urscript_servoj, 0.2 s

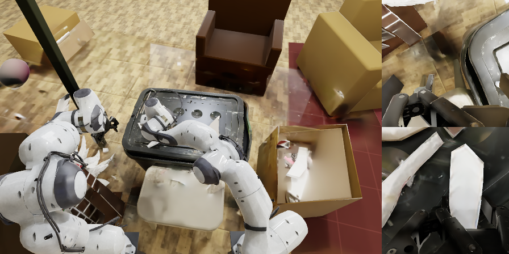R joints 31 62 12 -59 -12 121 -91, 613 154 19, 1 -1 -100, -75 -66 0, 51. L joints -2 -1 9 -131 0 130 130, 508 392 198, 0 -1 -100, 82 -57 1, 87. Camera -95 -40 1177, 56 0 -83, -1 -100 -1
servoj([0.5487, 1.0849, 0.2026, -1.0322, -0.2166, 2.1035, -1.5813]) # right
rq_move(107) # right
servoj([-0.0266, -0.0128, 0.1590, -2.2855, 0.0002, 2.2648, 2.2774]) # left
rq_move(1) # left

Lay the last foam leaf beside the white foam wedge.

servoj([0.5421, 1.0758, 0.2074, -1.0466, -0.2098, 2.1155, -1.5873]) # right
rq_move(96) # right
servoj([-0.0215, -0.0282, 0.1653, -2.2961, 0.0054, 2.2587, 2.2859]) # left
